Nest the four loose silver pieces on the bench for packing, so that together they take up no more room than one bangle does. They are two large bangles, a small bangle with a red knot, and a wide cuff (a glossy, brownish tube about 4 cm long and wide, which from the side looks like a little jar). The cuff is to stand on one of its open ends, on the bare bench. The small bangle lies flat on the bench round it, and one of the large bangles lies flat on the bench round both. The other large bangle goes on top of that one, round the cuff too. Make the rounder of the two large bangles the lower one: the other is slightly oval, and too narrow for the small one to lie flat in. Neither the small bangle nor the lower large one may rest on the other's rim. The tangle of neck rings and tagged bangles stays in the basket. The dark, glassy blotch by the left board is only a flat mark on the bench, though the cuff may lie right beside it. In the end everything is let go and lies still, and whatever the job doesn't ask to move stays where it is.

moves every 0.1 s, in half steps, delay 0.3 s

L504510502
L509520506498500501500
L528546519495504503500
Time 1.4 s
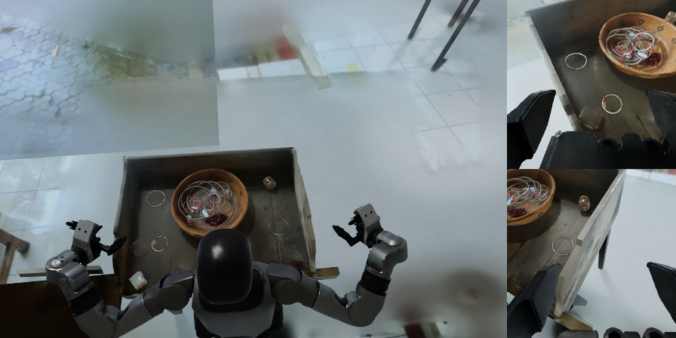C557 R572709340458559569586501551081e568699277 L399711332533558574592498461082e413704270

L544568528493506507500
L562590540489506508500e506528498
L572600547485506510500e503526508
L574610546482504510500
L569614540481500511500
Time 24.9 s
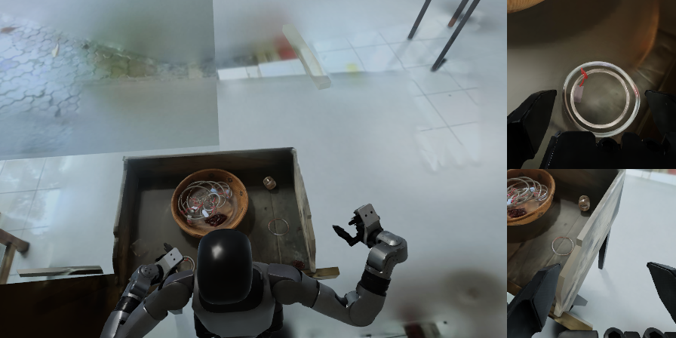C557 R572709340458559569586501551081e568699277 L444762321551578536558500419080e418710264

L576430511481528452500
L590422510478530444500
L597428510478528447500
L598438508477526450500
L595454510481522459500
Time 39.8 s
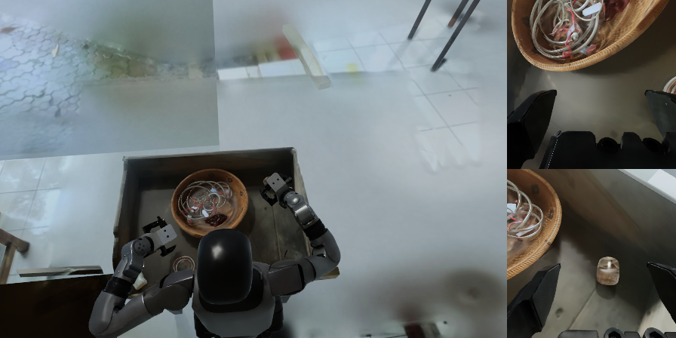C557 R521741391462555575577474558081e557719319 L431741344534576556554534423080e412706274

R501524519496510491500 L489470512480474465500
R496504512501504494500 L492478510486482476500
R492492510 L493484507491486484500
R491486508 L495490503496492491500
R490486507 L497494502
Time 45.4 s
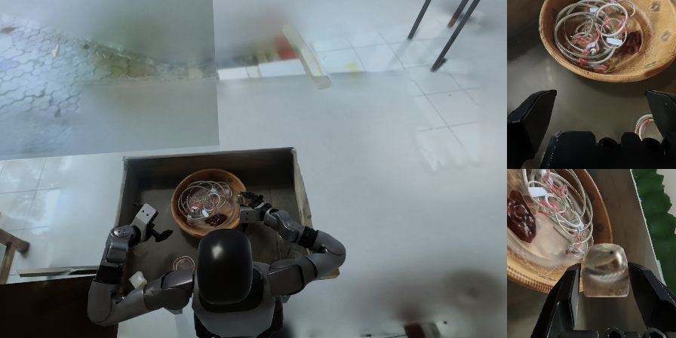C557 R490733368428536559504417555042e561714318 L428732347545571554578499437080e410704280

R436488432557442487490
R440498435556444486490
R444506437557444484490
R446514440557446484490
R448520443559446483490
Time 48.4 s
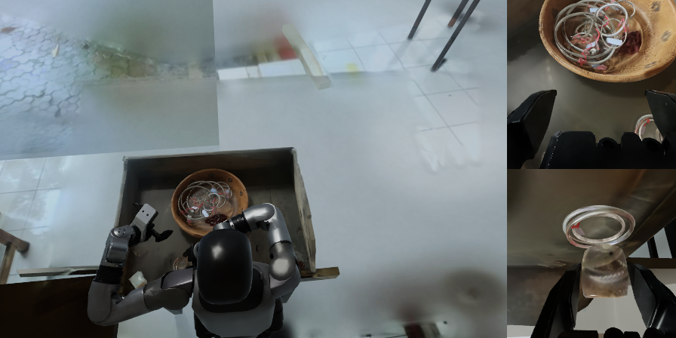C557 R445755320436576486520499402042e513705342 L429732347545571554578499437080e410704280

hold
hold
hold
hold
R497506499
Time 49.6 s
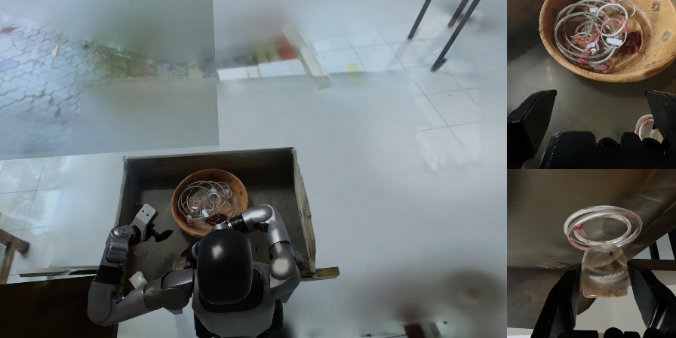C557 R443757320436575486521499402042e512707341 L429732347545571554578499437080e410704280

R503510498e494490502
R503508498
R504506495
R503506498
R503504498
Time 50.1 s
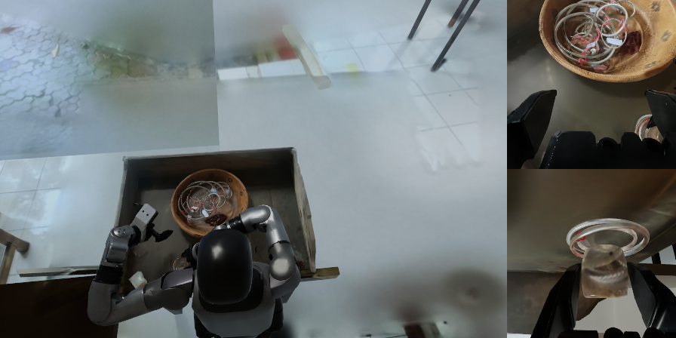C557 R443760321435575486521500402042e511707341 L429732347545571554578499437080e410704280

R502504499
hold
hold
hold
hold
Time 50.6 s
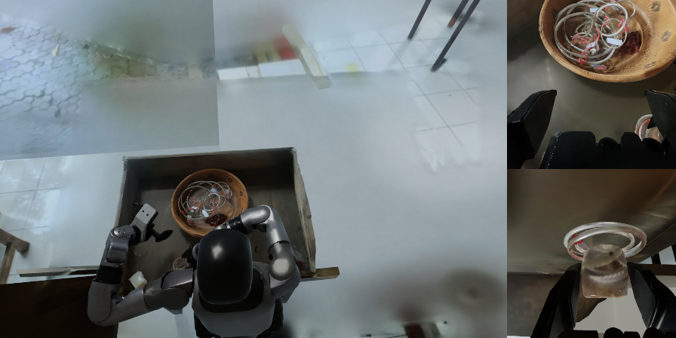C557 R443760321436575486521500402042e511707341 L429732347545571554578499437080e410704280

R502502496
R502504496
R502506496
R502508496
R501508497
R500508500
R499504503503500501514e494490502
R499502503503500501511e494488502
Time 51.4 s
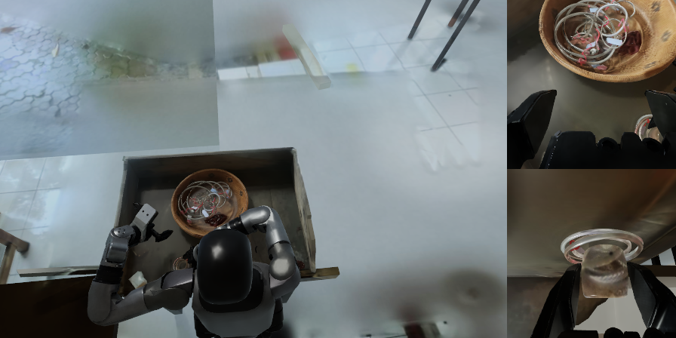C557 R444762320436576485520498402042e511707341 L429732347545571554578499437080e410704280

R500500500501500502506
hold
hold
hold
hold
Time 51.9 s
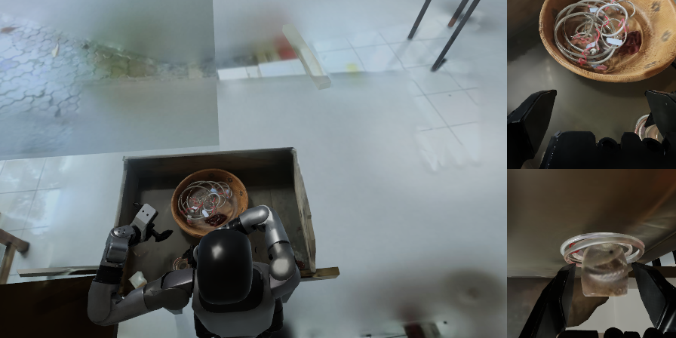C557 R443762320436575486520499402052e510707341 L429732347545571554578499437080e410704280

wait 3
R501496502
R504492502
R508482502
R511472502
R521458502500500500529
R528448502500500500529
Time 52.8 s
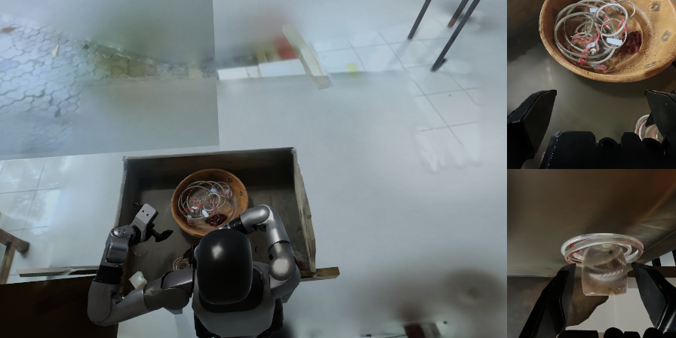C557 R444761320435575486520500402052e512705341 L429732347545571554578499437080e410704280

R536442499499498498517
R539442497
R542444498
R544448496
R538456495
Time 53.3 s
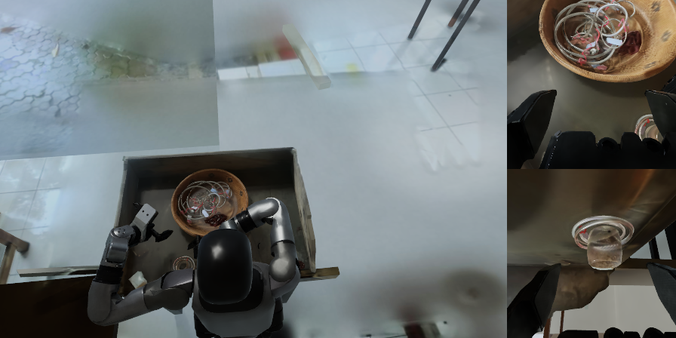C557 R452750323436576487520500402081e520697343 L429732347545571554578499437080e410704280

R534464496
R521474495
R515482497
R506490498
R503494501
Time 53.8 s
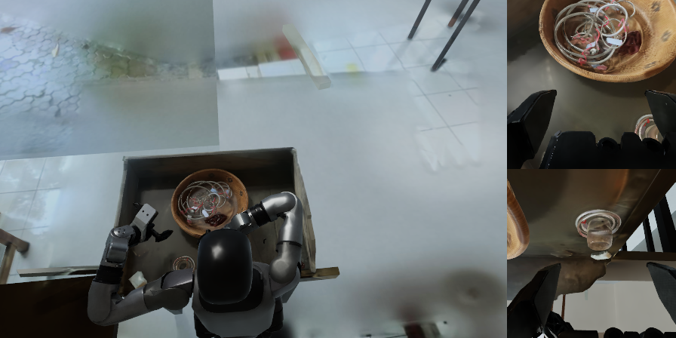C557 R460742323436576487520500402081e527691344 L428732347545571554578499437080e410704280

R498496501
R498496501
R499496503
R499496503
hold
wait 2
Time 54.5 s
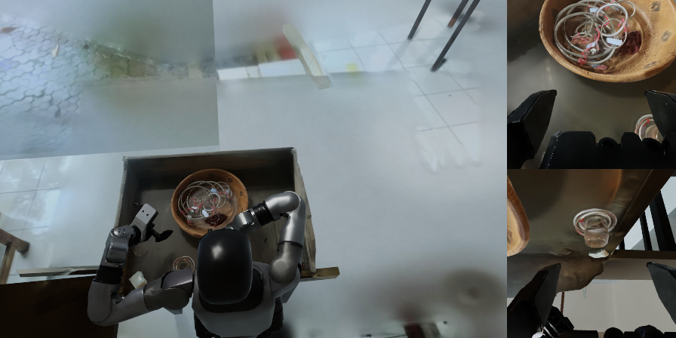C557 R461741323436576486521499402081e529690343 L428732347545571554578499437080e410704280

hold
hold
hold
hold
hold
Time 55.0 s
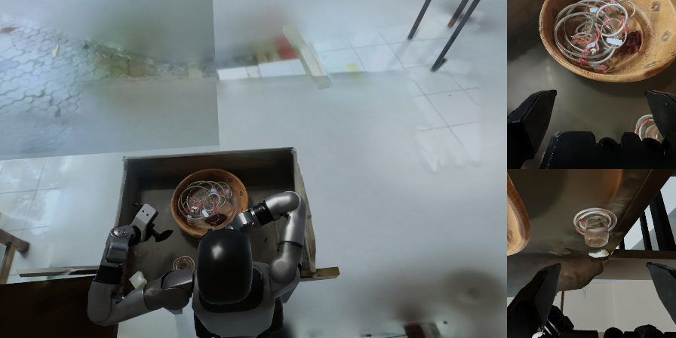C557 R461741323436576486521500402081e529689343 L428732347545571554578499437080e410704280

hold
hold
hold
hold
hold
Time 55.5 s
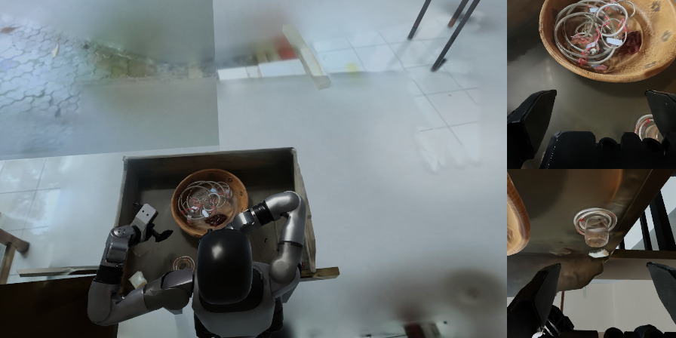C557 R461741323436576486521500402081e529689343 L428732347545571554578499437080e410704280

hold
hold
hold
hold
hold
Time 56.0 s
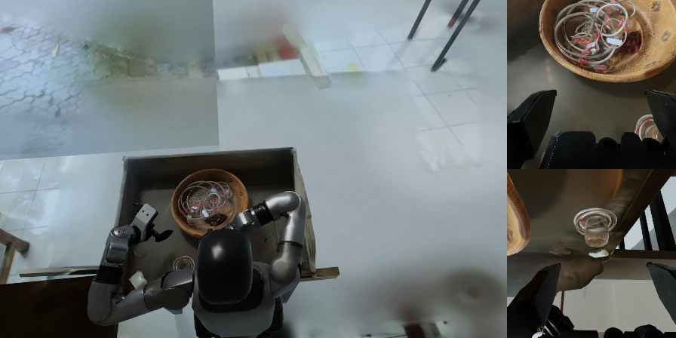C557 R461741323436576486521500402081e529689343 L428732347545571554578499437080e410704280

done
